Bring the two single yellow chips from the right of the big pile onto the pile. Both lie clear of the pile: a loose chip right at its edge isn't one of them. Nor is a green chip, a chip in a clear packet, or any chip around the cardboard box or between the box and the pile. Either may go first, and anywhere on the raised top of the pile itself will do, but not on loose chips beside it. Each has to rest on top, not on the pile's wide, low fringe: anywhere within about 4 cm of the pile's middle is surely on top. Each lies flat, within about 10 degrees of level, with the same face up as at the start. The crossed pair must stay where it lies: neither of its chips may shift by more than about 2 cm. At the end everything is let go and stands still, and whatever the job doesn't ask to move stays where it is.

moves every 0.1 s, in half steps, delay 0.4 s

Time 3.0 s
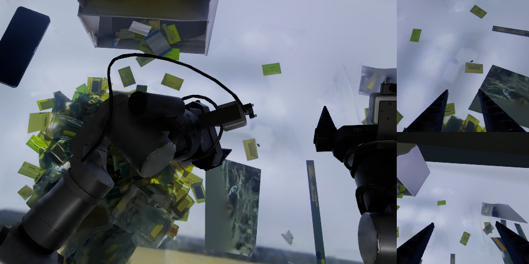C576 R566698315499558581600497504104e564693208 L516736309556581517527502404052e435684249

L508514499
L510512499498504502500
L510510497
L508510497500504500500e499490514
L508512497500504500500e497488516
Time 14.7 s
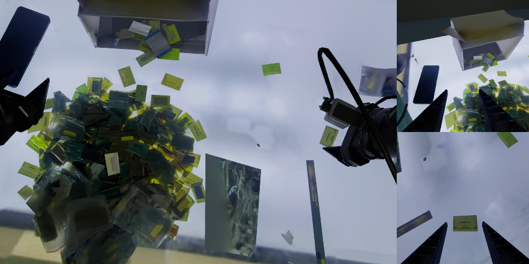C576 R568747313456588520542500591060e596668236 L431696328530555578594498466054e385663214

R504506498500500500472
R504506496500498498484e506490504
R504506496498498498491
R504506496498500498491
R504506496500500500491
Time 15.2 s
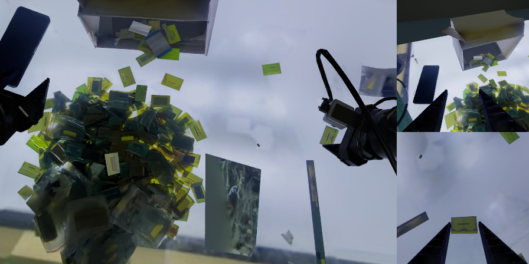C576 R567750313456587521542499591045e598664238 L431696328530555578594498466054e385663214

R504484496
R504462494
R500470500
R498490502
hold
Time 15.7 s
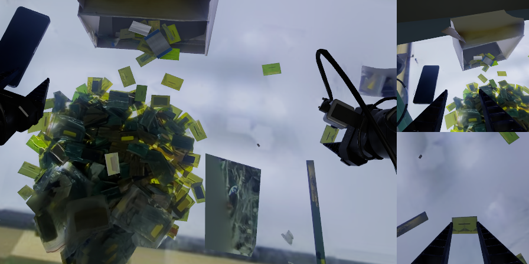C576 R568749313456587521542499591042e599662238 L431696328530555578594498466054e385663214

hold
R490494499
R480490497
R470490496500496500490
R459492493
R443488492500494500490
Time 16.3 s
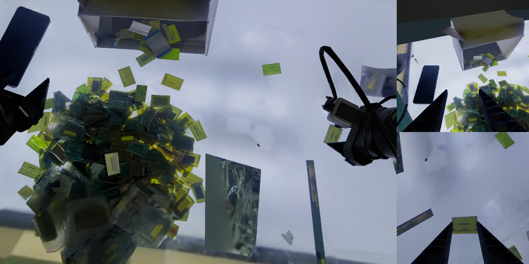C576 R568745313456588521542500591042e602660237 L431696328530555578594498466054e385663214

R431486493500492502490
R427488491500492502490
R429492491502492502490
R427492491502492502490
R429492491500494502490
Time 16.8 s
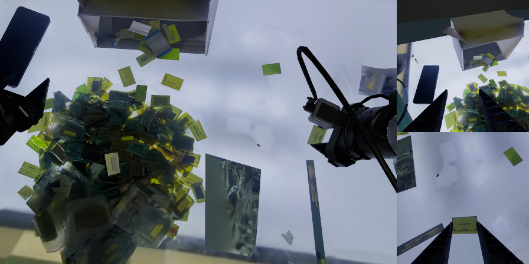C576 R555742311455587519539500592042e601661238 L431696328530555578594498466054e385663214

R427494491500492502490
R429496491502492502490
R429496491502494502490
R429496491500494502490
R427496491500492502490
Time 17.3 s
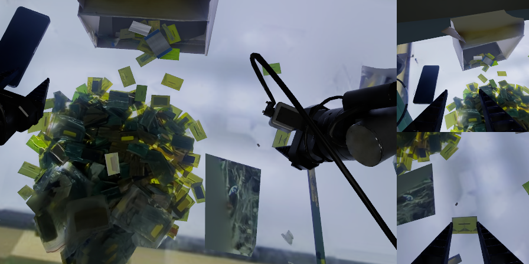C576 R539740309453587517534500594042e597663240 L431696328530555578594498466054e385663214

R429498491502494500490
R429500489502494500490
R427500489500492502490
R429500491500494502490
R433502493500494502490e455520511
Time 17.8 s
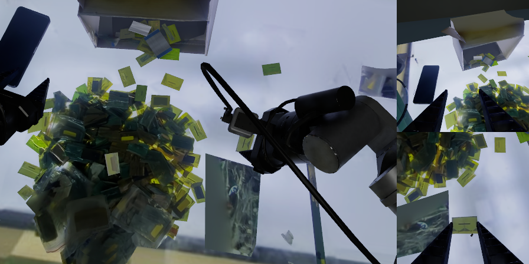C576 R521739307451586515529500596042e590666245 L431696328530555578594498466054e385663214

R433504491500494502490e453520509
R431502493500496502490
R433504493500494500490
R433506493500494500490
R433508493500496500490
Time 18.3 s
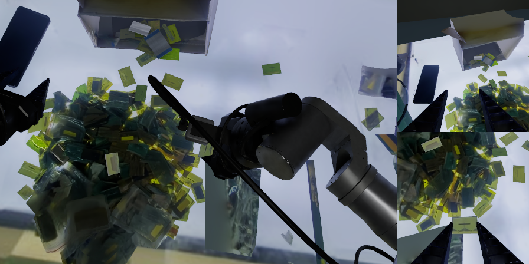C576 R502739304448585512524500597042e579670249 L431696328530555578594498466054e385663214

R431508493502494502490
R462506497
R470508496
R462510497500498500490
R457508493
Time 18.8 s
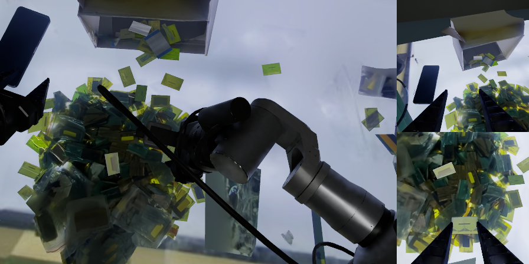C576 R483740302447584510519500598042e567672252 L431696328530555578594498466054e385663214

R480506499
R484506499
R482508499e487490511
R480510497e487486513
R488508501
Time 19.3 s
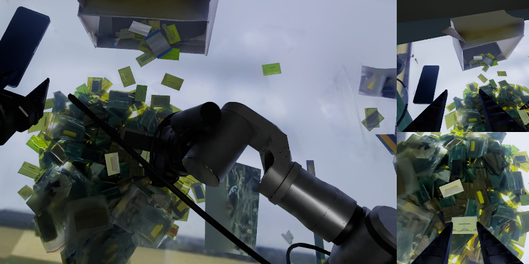C576 R473742300446583509516500599042e559672253 L431696328529555578594498466054e385663214

R490508501
R488506501
R490506499
R490506499
R490506501e495486512
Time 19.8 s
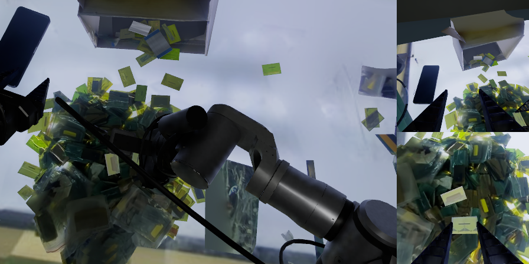C576 R469743300446584509517500599042e556670255 L431696328529555578594498466054e385663214

R496502502e499486512
R504502504
R504502502
hold
hold
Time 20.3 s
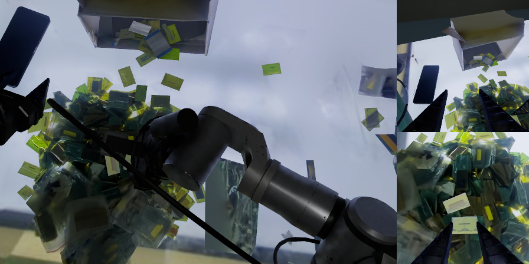C576 R466744299445583509517500599042e553670256 L431696328529555578594498466054e385663214

R502502500500498500514
R502502500500498500514
R502502502500500498510
hold
hold
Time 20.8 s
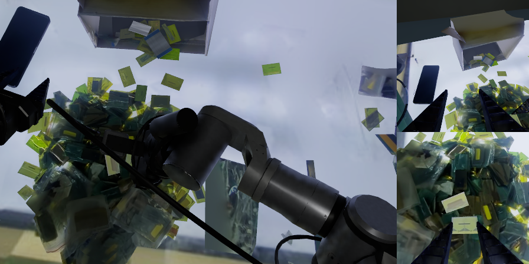C576 R466744300446583509516500599043e553669256 L431696328529555578594498466054e385663214

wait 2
R500478500
R500456500
R508426501
R520410499
R510442501
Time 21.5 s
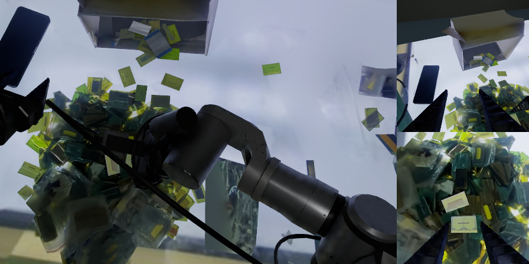C576 R466744299447584509516500599055e554668257 L431696328529555578594498466054e385663214

R498480500
hold
hold
hold
hold
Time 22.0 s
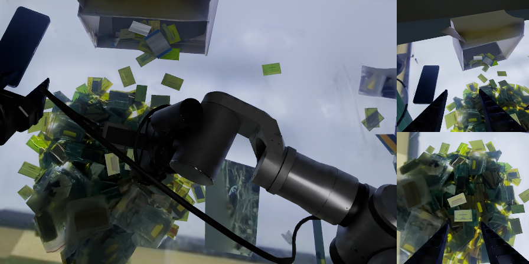C576 R469730300447584509516500599055e559664259 L431696328529555578594498466054e385663214

hold
hold
hold
hold
hold
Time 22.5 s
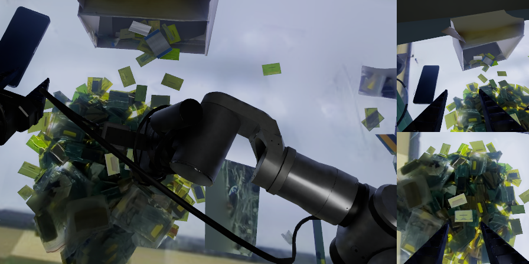C576 R469729299446584509516500599055e559664259 L431696328529555578594498466054e385663214

hold
hold
hold
hold
hold
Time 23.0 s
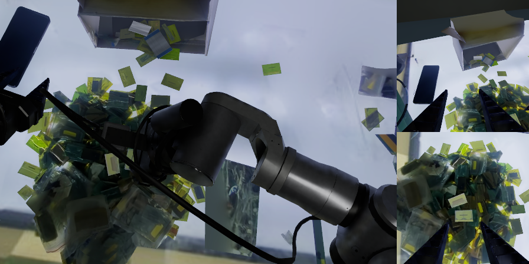C576 R469729299446584509516500599055e559664259 L431696328529555578594498466054e385663214

hold
hold
hold
hold
hold
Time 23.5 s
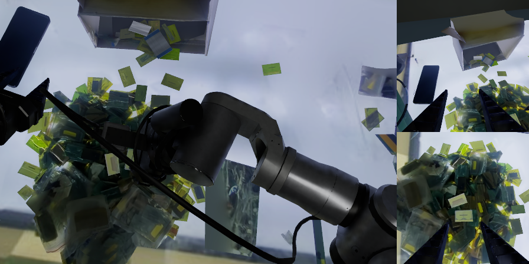C576 R469729299446584509516500599055e559664259 L431696328529555578594498466054e385663214

done
